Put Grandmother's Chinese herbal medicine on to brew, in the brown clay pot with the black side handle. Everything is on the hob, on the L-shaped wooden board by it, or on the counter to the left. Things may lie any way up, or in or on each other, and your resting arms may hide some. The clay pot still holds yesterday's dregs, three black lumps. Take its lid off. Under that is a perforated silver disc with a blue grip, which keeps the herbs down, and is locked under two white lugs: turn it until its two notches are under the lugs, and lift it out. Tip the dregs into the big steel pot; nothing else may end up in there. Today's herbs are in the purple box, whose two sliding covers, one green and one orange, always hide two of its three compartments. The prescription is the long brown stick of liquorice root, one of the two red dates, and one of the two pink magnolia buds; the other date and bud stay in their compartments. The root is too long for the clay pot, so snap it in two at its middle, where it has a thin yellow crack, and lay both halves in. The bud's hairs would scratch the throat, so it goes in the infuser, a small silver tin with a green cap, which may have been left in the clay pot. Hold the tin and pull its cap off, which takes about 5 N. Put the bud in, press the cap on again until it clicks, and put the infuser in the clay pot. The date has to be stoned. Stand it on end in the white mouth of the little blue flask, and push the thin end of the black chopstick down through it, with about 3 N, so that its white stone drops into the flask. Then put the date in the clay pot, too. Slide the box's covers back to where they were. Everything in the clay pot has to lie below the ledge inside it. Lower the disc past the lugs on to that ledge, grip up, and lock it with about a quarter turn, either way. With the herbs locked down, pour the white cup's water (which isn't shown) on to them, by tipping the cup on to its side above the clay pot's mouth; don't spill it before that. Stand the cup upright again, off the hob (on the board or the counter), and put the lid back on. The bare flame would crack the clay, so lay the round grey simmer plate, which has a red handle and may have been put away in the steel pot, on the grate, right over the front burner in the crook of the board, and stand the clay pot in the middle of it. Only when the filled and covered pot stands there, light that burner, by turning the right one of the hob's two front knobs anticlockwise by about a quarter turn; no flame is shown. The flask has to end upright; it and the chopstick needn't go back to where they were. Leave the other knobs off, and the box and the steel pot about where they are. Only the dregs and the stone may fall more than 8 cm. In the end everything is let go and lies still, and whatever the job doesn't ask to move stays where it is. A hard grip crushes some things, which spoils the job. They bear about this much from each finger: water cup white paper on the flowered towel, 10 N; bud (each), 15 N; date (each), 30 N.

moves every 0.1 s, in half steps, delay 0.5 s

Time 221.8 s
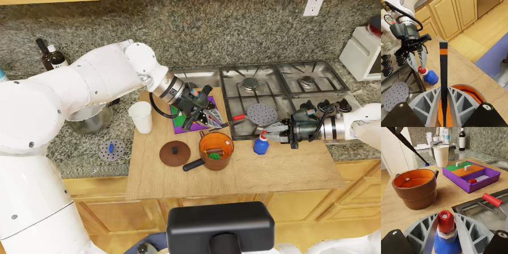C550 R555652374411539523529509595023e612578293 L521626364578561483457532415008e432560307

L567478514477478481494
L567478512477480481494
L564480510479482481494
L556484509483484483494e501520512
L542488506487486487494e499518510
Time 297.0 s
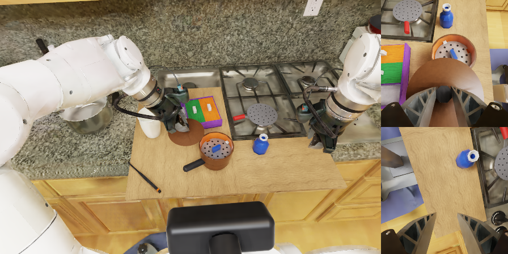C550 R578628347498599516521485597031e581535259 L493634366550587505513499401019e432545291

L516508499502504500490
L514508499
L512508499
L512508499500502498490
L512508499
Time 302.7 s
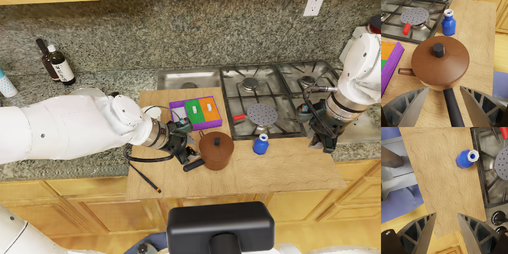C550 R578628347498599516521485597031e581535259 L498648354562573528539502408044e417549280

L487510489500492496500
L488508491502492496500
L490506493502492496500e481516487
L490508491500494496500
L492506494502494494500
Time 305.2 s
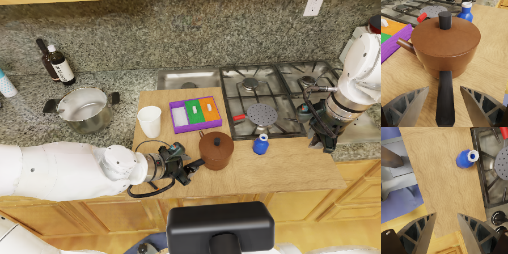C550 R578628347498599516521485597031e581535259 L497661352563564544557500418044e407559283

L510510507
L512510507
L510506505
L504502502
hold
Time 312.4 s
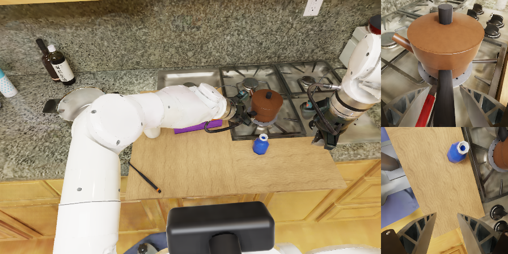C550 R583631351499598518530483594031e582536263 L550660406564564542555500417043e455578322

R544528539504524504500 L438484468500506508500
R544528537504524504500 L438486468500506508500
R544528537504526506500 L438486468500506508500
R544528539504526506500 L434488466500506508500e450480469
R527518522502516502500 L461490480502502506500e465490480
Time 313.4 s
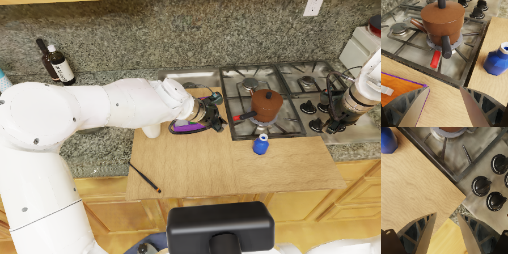C550 R604643370502597526568480570031e590543280 L523652391560571537548506412043e434562309

R536518534504522504500 L448490471500506508500
R546524539504526504500 L434486470500504508500
R529516524502514502500 L461492482
R529516524502514502500 L461492482500504504500
R536518534504522504500 L448490471502506508500
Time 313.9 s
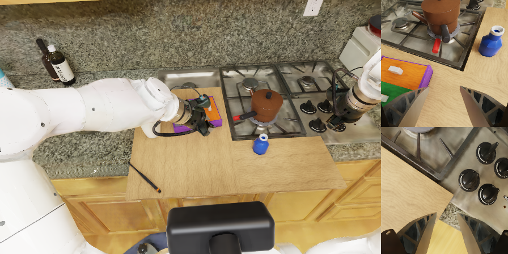C550 R612647378504596528580480556031e593549288 L511650384558574534543508410043e425559302

R548522539504526504500 L434484470502504508500
R529516522502516502500 L463490480
R531516522502516502500 L461490482500504504500
R536518534504522504500 L448488471500506508500
R548524539504526502500 L434482470502504508500
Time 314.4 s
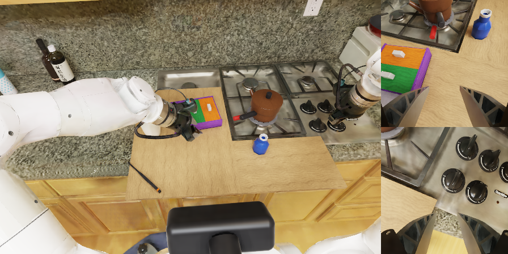C550 R620651386506595529589481542031e594554294 L499648378555577532539510408043e419556295

R531518522502514500500 L463488482e474506468
R531516522502514502500 L461488482502502504500e474508468
R538516534504522504500 L452484471502506506500
R548524537504526502500 L438480470502506508500
R529518522502516500500 L463486484
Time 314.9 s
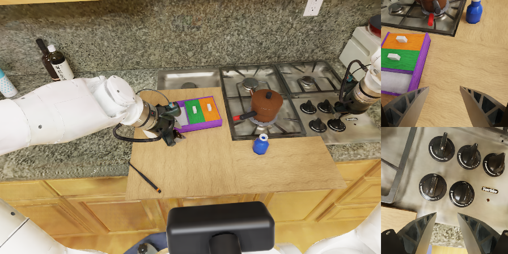C550 R629655394509595531596483524031e595563302 L486645371552580530534513407043e413555286

R508508506 L463486482502502504500
L448484471502506506500
L438478470504506508500
L463484484
Re488496507 L463484482502502504500
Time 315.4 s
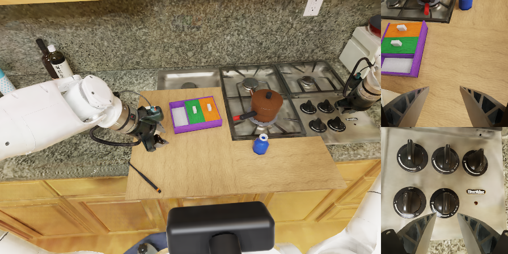C550 R639659401513594531599485505031e595574310 L473642365548583528529516406043e406555274

Re488496507 L448484471502506506500
L438480470504506506500
L463486484
L463486484502502504500
L448482473502504508500
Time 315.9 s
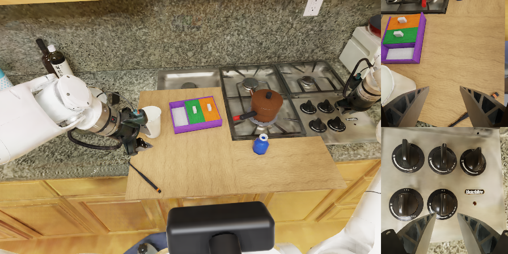C550 R639660402513594532599485505031e595575311 L462639359545585528524518405043e403556266

L438478470502504508500
L463484484
L461484486502502504500
L446482473504506506500
Re490498507 L439480474504504506500
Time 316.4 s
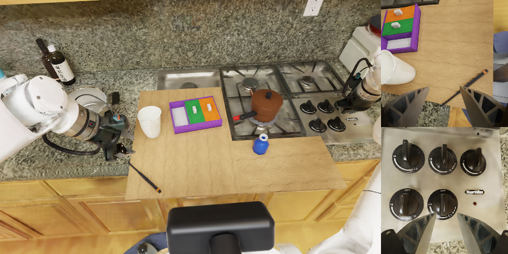C550 R639659402513594532599484505031e593574312 L450636352541587526518520404043e400558257

Re488498507 L461486484
L469488488502502504500
L469488484502504504500
R502502498 L469488486502502504500
L475490490
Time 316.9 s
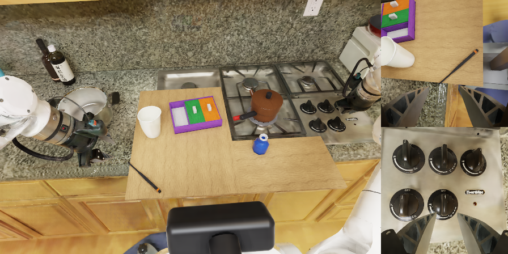C550 R639659402513594532599485505031e593574312 L437632345538589526513523403043e399560248

L479490491502500502500
L482492493e513486489
L484494495500500502500e514482493
L484494495500500504500
L488496493
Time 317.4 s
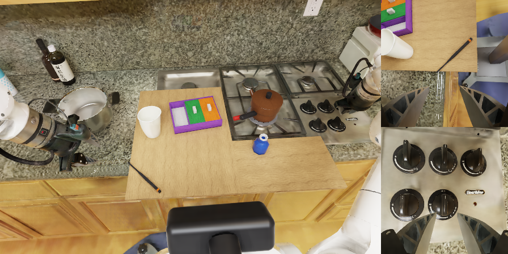C550 R639659402513594532599484505031e592574313 L429630341535590525509524403043e399561243

L488494495
Re490500507 L490494495
Re490500507 L492496498
L496498500e508490498
Le508490498
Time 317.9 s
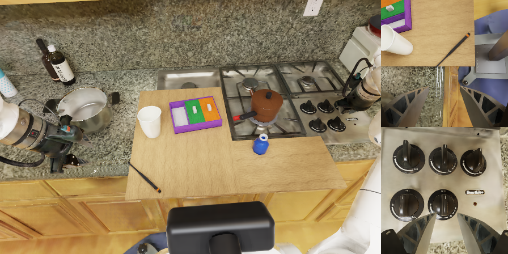C550 R639659402513594532599484505031e591574313 L425629339534591525508524403043e401559241

R504500498
R504500498
hold
hold
hold
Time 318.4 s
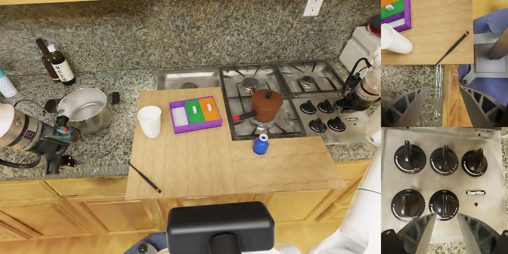C550 R638659402513594532599485506031e590574314 L424628339534591526508525403043e401559241

R500520506
R501538512
R504538508
R506530506
R506524508
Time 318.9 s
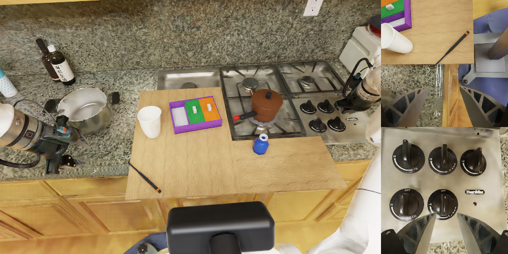C550 R639659402513594532599484505031e590574314 L424628339534591526508524403043e401558241

R506522506
R506518504
R504512504
R502510504
R502512504
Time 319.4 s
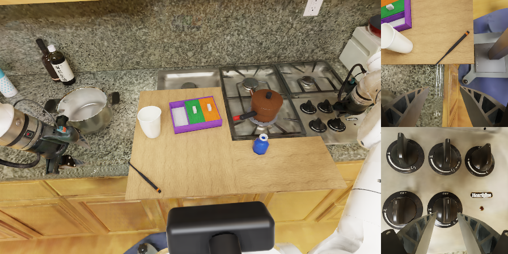C550 R639667404513594532599484505031e590580316 L424628339534591526508525403043e402558241

R502512504
R504512502
R504508502
R502502500
R500500500500500502495
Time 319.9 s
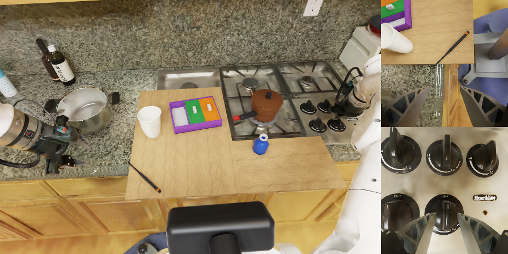C550 R640671406513594532599484506031e590585318 L424628339534591526508525403043e402558241

R500498500500500502495
R504500498500500500492
R504500498500500498492
R504498500500500500492
R500498500502500500492
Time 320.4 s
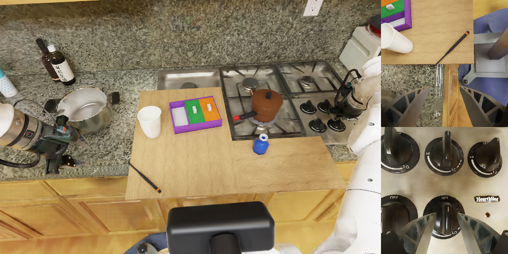C550 R640672406513594532599485506030e590587318 L424628339534591526508525403043e402558241

R502502500500500500492e498494500
R496500500500500502493
R498500502500500500495e498496502
R496500502500500500495
R496500502500500500495
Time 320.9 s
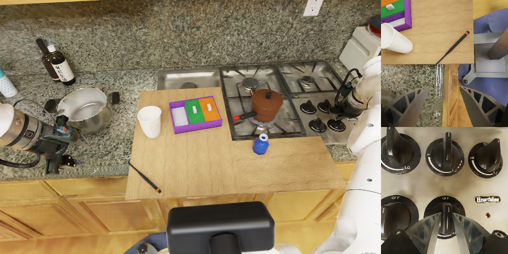C550 R640672406513594532599485506017e590588318 L424628339534591526508525403043e402558241

R496500502500500500495
R496500502500498500506
R496500502
hold
hold
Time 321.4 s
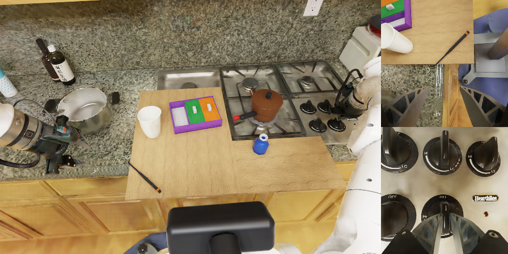C550 R641672406513594531599484505011e591587318 L424628339534591526508525403043e402558241

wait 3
R496500502
R496500502498484496500
R496500502496470492500
R496500502497466490500
R496500502495466488500
R496500500495464488500
R496500500495464488500
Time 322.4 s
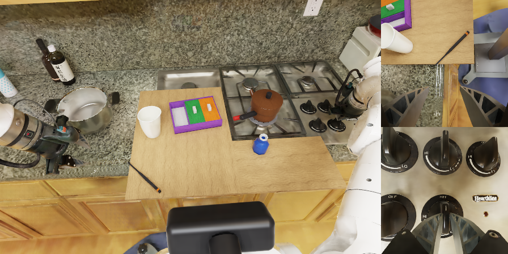C550 R641672406513594532598484508011e590587319 L424628339534591526508525403043e402558241

R496500500495466490500
R496500500495466490500
R496500500495466488500
R498500500495464488500
R498500500495464490500
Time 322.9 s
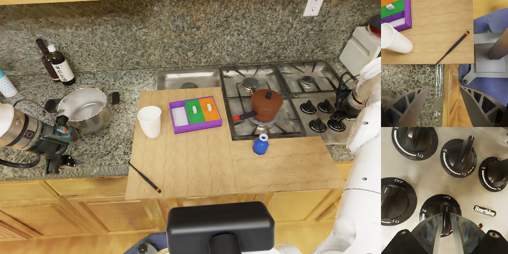C550 R641672406513594532589475538012e589586319 L424628339534591526508525403043e402558241

R498500500495466490506
R498500500495466488500
R498500500495466488500
R498502500495466488500
R498502500495466488500
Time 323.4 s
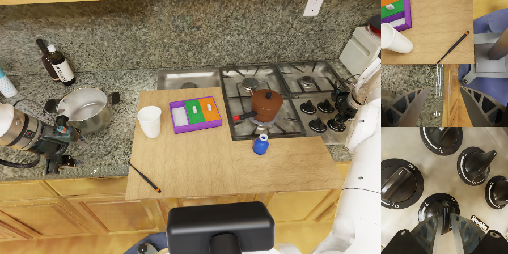C550 R641672406513594532569468566012e588585319 L424628339534591526508524403043e402558241

R498500500495466488500
R498500500495466488500
R500500500495464488500e502494496
R500500500497464488500e504494496
R500500500497468490500
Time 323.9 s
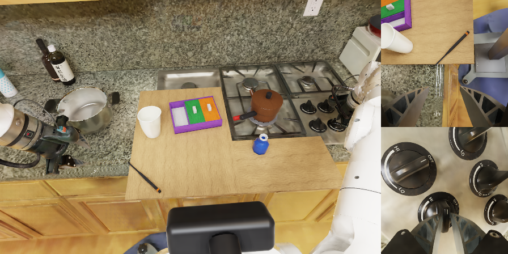C550 R640672406513594532540466585013e587584320 L424628339534591526508524403043e402558241

R500500500497468490500
R500500500496480494500
hold
R500502502500500500522
R500502502502500500522
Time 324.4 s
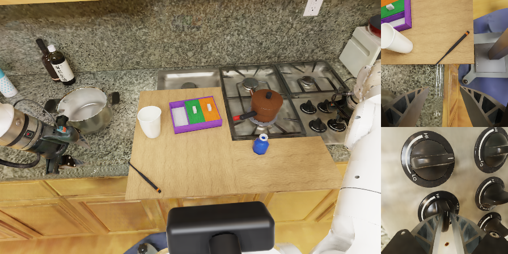C550 R640672406513594532507467594013e586583320 L424628339534591526508524403043e402558241

R502500500500500500514
R504498498
hold
hold
hold
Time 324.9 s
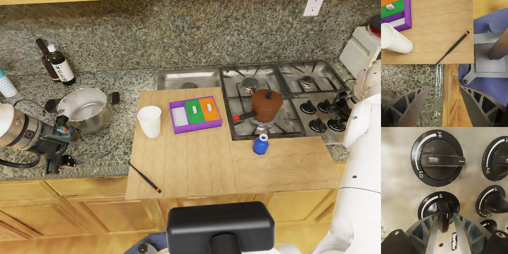C550 R640673406512594532495469595032e586583320 L424628339534591526508524403043e402558241

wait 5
R496478492
R493456486
R493438488
R491436489
R494430492
R498422496
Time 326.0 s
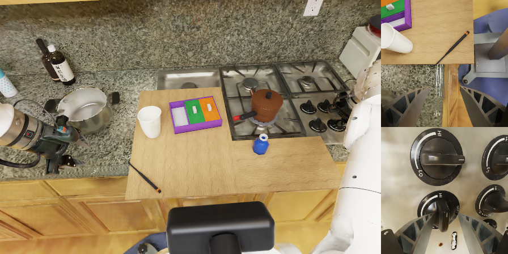C550 R640672405512594531495469595034e586582320 L424628339534591526508524403043e402558241

R500448502
R502478504
hold
hold
hold
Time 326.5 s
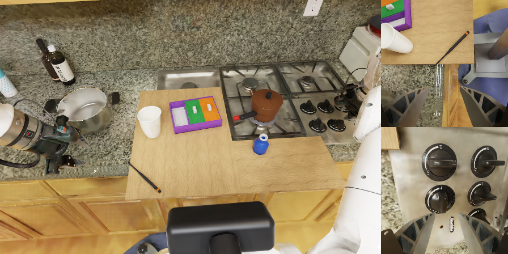C550 R638656402512595530495470595034e584572316 L424628339534591526508524403043e402558241

hold
hold
hold
hold
hold
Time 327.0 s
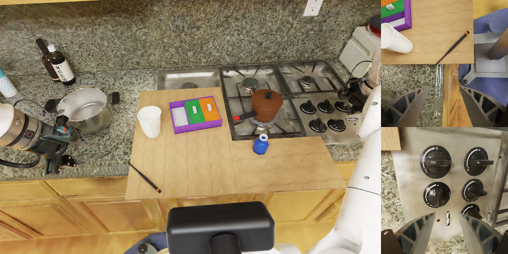C550 R639653402512594531495469595034e584570316 L424628339534591526508524403043e402558241

hold
hold
hold
hold
hold
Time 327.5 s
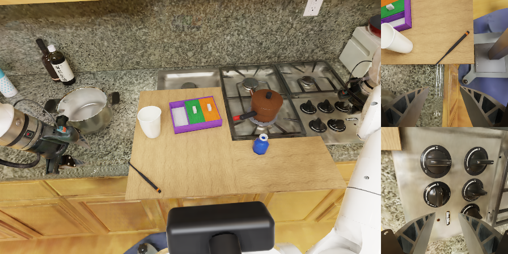C550 R639653402512594531495469595034e584570316 L424628339534591526508524403043e402558241

done
